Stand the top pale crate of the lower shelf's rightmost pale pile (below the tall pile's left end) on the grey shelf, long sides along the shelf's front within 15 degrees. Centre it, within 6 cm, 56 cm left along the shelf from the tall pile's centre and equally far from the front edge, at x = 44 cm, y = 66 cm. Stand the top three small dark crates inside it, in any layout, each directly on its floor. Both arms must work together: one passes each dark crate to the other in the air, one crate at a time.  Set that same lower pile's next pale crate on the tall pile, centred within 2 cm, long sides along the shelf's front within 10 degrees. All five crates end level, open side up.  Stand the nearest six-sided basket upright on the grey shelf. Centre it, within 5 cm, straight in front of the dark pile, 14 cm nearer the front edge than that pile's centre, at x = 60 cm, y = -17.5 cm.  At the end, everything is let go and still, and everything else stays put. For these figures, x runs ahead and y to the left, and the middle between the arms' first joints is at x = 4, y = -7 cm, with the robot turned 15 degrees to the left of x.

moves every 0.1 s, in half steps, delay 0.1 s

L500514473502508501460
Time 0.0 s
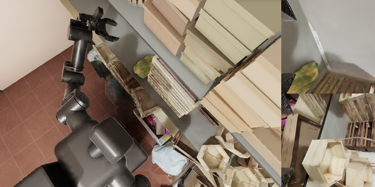C574 R580768201539557572588500453103e472748156 L471735423581557511514500401104e403735343

L498528446503514502460
L498538433502518504463
L498528456500512503479e457504477
L497526458500510503494e450498477
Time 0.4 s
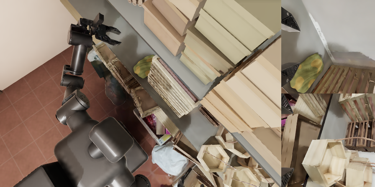C574 R580768201539557572588500453103e472748156 L471739414581558505504502400066e400739338

L488534446502514507500
L495540434502518504500
L498528456500510503500
L498526456500510503500e462498477
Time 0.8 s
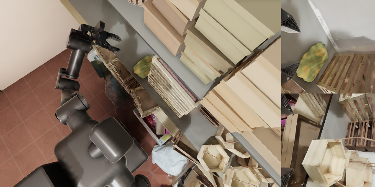C574 R580768201539557572588500453103e472748156 L471745404580560498495503400063e393740333

L497530445503516502500e453496472
L489542434502518507500
L494528458499510504500
L498526456500510503500
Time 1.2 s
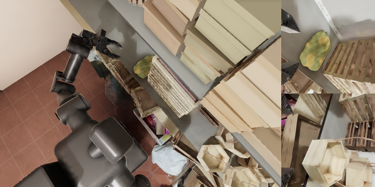C574 R580768201539557572588500453103e472748156 L470750393578561491485505401063e386741327

L498528443503516502500e466496472
L496538432502518504500e458494466
L491528458501510506500
L497528458500512503500
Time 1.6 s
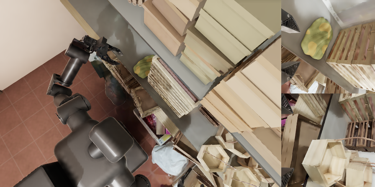C574 R580768201539557572588500453103e472748156 L470756383576563484475506403063e381741322

L500532447503516502500
L499542434502518504500e470492473
L502548434501520506500e468486479
L500554437502522507500
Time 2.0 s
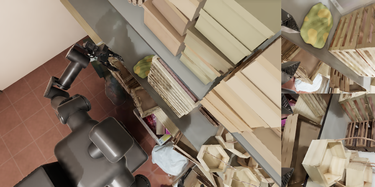C574 R580768201539557572588500453103e472748156 L471762373573564477464508407063e378741318

L503550440502522504500
L505552444502520504500
L508554446501522506500e487488498
L509554449501522506500e488486506
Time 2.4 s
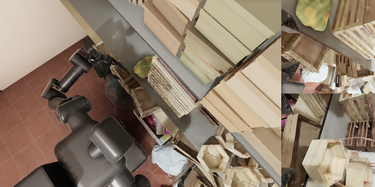C574 R580768201539557572588500453103e472748156 L472772361567567468450509414063e375741315

L508558453502522507500
L510562457504522505500
L511560458504524505500
L515560464504524505500
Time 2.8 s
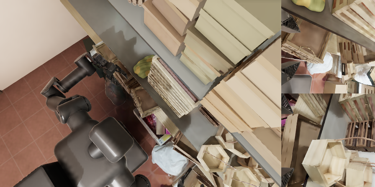C574 R580768201539557572588500453103e472748156 L474783352559570460437509423063e375739317

L520560467504524505500
L518562469504524505500
L513536482503514502500
L515536484502514501500
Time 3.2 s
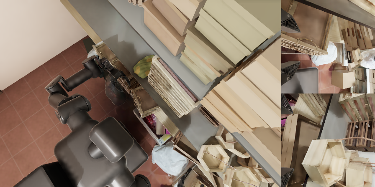C574 R580768201539557572588500453103e472748156 L477795345549573453425508435063e379740321

L517552478503520502500
L518560473504522505500
L516536485502514504500
L514526488502512501500
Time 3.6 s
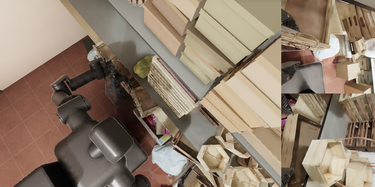C574 R580768201539557572588500453103e472748156 L479805340541575448417507445063e384742324

L512530487502512501500
L511530486502512501500
L510522490502510501500e518502513
L508518493502508501500
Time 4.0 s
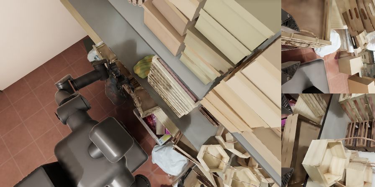C574 R580768201539557572588500453103e472748156 L481811337536576446413507452063e389744326

L506514495502506501500
L505512496
L506510495502504501500
L504510495
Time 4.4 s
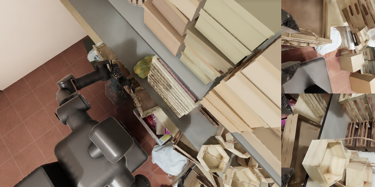C574 R580768201539557572588500453103e472748156 L482814336533577445411507455063e391744327

L505510494500504500500
L504510495500504500500
L504506498
hold
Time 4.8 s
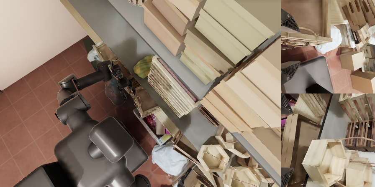C574 R580768201539557572588500453103e472748156 L483815335531577445410507458063e393745327

hold
hold
hold
L522520494500500500489
L544540488500500500489
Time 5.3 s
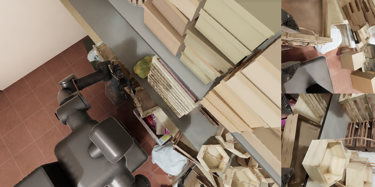C574 R580768201539557572588500453103e472748156 L483816335531578445410506458062e394746327

L556544482498498499491
L551548486
L541554486
L534552485
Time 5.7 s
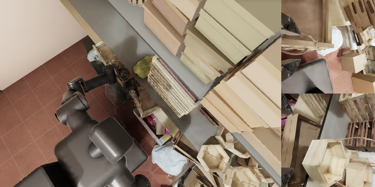C574 R580768201539557572588500453103e472748156 L492827332531578445410506457053e403750326

L522528491
L514524495
L508530496
L506532492
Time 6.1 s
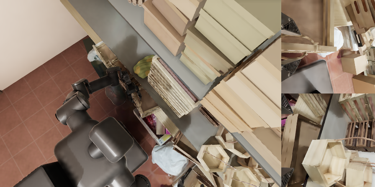C574 R580768201539557572588500453103e472748156 L495834331532577445410507457052e409752325

L505524494
L505520496
L504516498
L504512498
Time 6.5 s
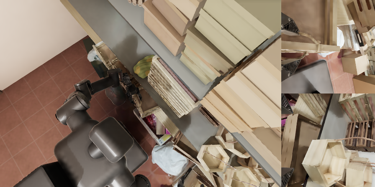C574 R580768201539557572588500453103e472748156 L496839329532577445410506457052e412753325

L504512498
L504512498
L503512500
L503510500
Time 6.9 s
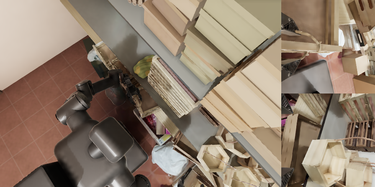C574 R580768201539557572588500453103e472748156 L496841329532577445410506457052e414754325

L503504500
hold
hold
hold
L502500501500498500460
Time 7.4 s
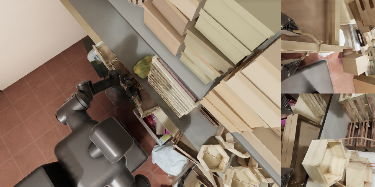C574 R580768201539557572588500453103e472748156 L496842329532577445410506457052e415754325

L500500500500498500460
L500500500500500500460
L499500502500500500475
L500500503500498500484
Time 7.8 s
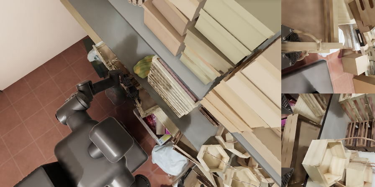C574 R580768201539557572588500453103e472748156 L496842328532577445410506457017e414754324

L500500500500500500484
L500500500500500500484
L500482500
L500464500
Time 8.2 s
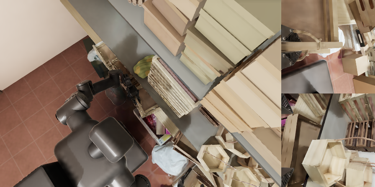C574 R580768201539557572588500453103e472748156 L496842329531577445410506457017e413754324

L484460481
L466470459500496497490
L448480443
L460488460
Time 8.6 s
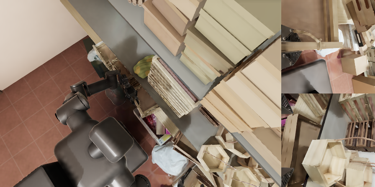C574 R580768201539557572588500453103e472748156 L492836324532578446411506455017e404753322

L463486462497498500490
L460480457
L451476445497496500490
L465484461
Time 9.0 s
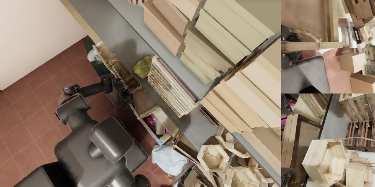C574 R580768201539557572588500453103e472748156 L484833316533577446412505453017e392751317

L465484461
L459480454500496500490
L449478444
L463486460
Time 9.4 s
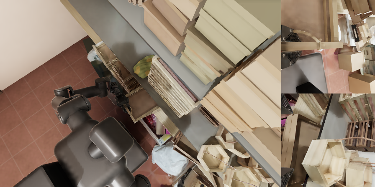C574 R580768201539557572588500453103e472748156 L476830308534577446413504451017e382747312

L465486461497498500490
L460480457
L449478444497496500490
L463486460
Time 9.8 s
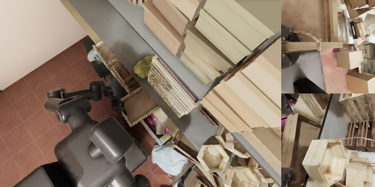C574 R580768201539557572588500453103e472748156 L468827299535577447414504449017e373742307

L463484460
L458480456500498500490
L449478444499496502490
L463484460
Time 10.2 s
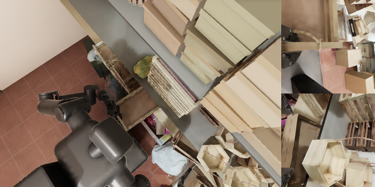C574 R580768201539557572588500453103e472748156 L460825291536577447415503447017e365736302

L464482458
L461480455498496499490
L452476441
L465484456
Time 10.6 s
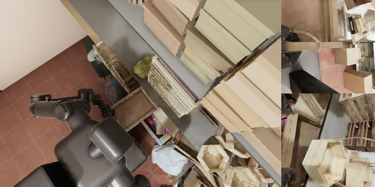C574 R580768201539557572588500453103e472748156 L452822283536577448416502445017e358728296

L464482458496496502490
L459476459497492500490
L451474448497494500490
L446472452497488500490
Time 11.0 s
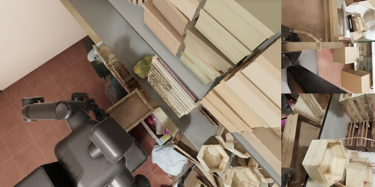C574 R580768201539557572588500453103e472748156 L444819275538577448418501442017e353719289

L444466458497482500490
L456474469498486503490
L456470479498482503490
L456460489498472499490
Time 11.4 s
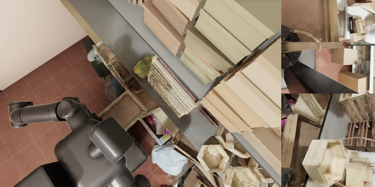C574 R580768201539557572588500453103e472748156 L435814269542577452425501434017e349705280

L447454500497464500490
L449454511498462503490
L459452531499462504490
L470448543499464502490
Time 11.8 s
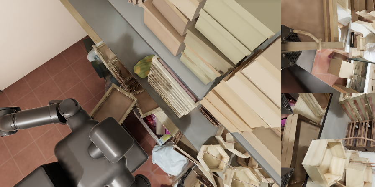C574 R580768201539557572588500453103e472748156 L427805271553577464443500418017e348689270

L483444565500466500490
L493442580500468500490
L501440591502468501490
L505440596502468501490e508448509
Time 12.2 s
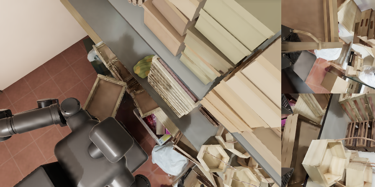C574 R580768201539557572588500453103e472748156 L424794286560576478466499406017e351677264

L507438598501470498490e506448519
L505438594500474500490
L505440596502472501490
L508438599502470501490
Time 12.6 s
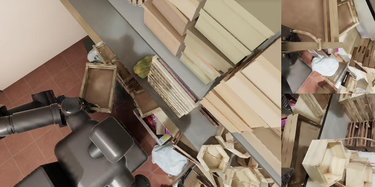C574 R580768201539557572588500453103e472748156 L425782306564576492489499401017e352669265

L508438599502470501490e509460514
L508436599503472500490e509460522
L509450582502478501490
L511460568502484501490
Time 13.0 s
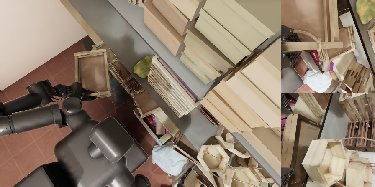C574 R580768201539557572588500453103e472748156 L426770326564577507512499401017e354662267

L513462562503484500490
L508476539503492500490
L514478538502492501490e502480531
L520474553500486500490e500478543
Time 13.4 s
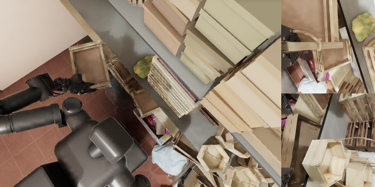C574 R580768201539557572588500453103e472748156 L427765337563577515523500403017e354660270

L521472558502488501490
L527474558500488500490
L531476561503488500490
L532478557503490500490
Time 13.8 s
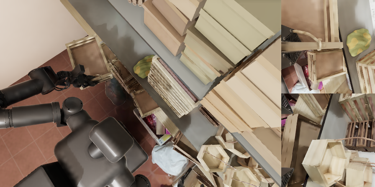C574 R580768201539557572588500453103e472748156 L431760349560577522535499406017e354658279

L535482556502490501490
L540484560502490501490
L541486556503492500490
L545490554501494498490e495526566
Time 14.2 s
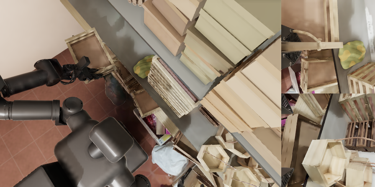C574 R580768201539557572588500453103e472748156 L438757361558577527543499410017e353659290

L551494556501494498490e499532574
L555490557504494498490
L557494553503496500490
L560498550501496498490
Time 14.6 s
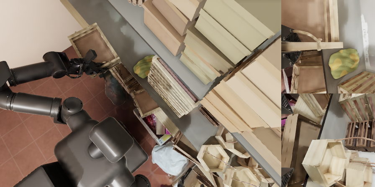C574 R580768201539557572588500453103e472748156 L447757371556577531549500413017e354664304

L563500550501496498490
L540500530
L543500530e514532548
L550504540501496498490e520542560
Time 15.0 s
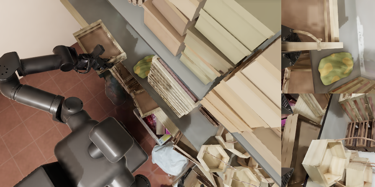C574 R580768201539557572588500453103e472748156 L455758379554577532552500414017e357668318

L569498552502496497490
L549496532
L547498531501498498490
L551504541
